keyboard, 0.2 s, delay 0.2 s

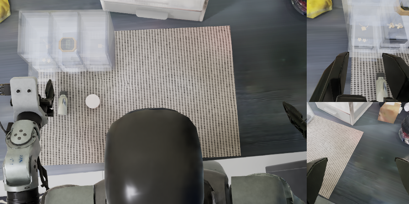R 277 801 160, -39 58 72, 89 4 46, 82. L -244 951 214, -1 58 82, 100 1 0, 42. Camera 1043, 0 98 18, 100 0 0

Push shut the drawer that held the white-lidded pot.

L> w10
